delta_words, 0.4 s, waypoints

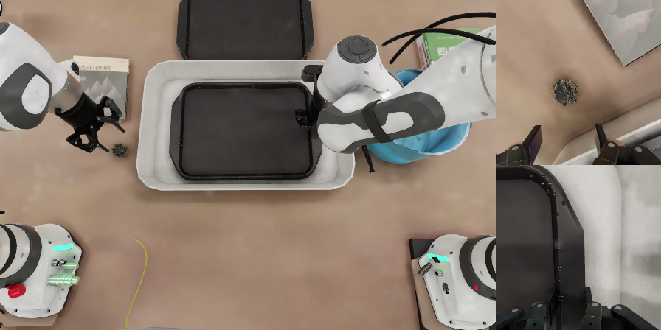R 191 833 360, 0 100 0, 100 0 1, 35. L -356 769 298, 21 97 -16, 52 3 85, 62. Camera 860, 0 96 28, 100 0 0

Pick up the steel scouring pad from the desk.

R close 35 L left 9 down 15 away 1 tipaway 2 ccw 2 open 1
